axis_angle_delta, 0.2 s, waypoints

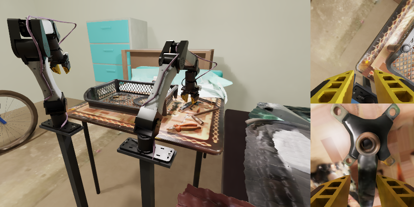R 487 -288 31, 14 -3 -99, -32 -95 -1, 41. L 183 385 220, 30 20 -93, 57 -82 1, 31. Camera -414 -449 373, 85 37 -37, 40 -92 -1

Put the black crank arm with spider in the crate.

right position: 0.0 -0.4 -0.7; rotation: -0.99 -0.04 -0.12 0.5; gripper: 4.2
left position: -0.1 0.1 0.0; rotation: 0.77 0.63 0.10 0.6; gripper: 3.2
